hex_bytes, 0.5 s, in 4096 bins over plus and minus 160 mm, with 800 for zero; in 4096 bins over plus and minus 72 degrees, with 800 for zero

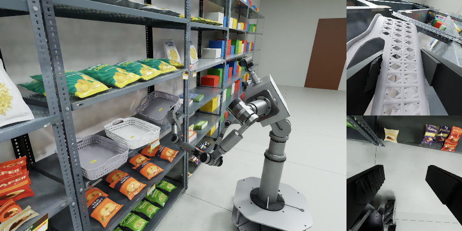R 433 1038 1892, -29 95 15, 38 -3 92, 72. L 4 509 1514, -2 -38 93, 41 84 35, 49. Base. Head 26 32. Camera 615, 0 34 94, 100 0 0

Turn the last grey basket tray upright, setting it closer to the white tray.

8008008008008008000007CF92B7FA75E79E8E7ED3800800800800800
